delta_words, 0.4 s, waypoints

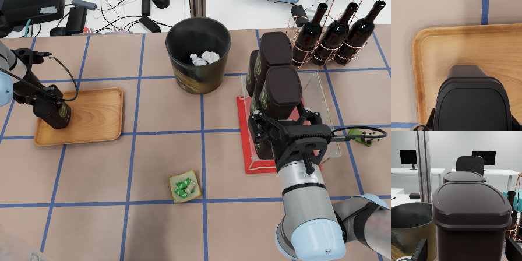R 172 504 306, -3 18 98, 100 -1 3, 88. L -520 714 431, -1 100 -1, 100 1 4, 71. Camera 804, -3 91 42, 100 4 0

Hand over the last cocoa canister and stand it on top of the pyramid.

R right 1 up 5 near 25 L up 34 away 1 tipaway 0 close 40
